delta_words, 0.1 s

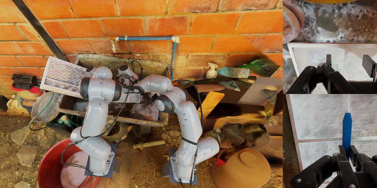R -110 1212 744, 1 100 1, -7 1 -100, 17. L -275 1225 744, 28 96 -1, 1 0 100, 62. Camera 1240, 2 86 51, 100 -2 0

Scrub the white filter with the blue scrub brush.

R right 37 down 1 near 7 cw 1 close 16 L left 4 down 5 near 1 tipleft 1 open 1
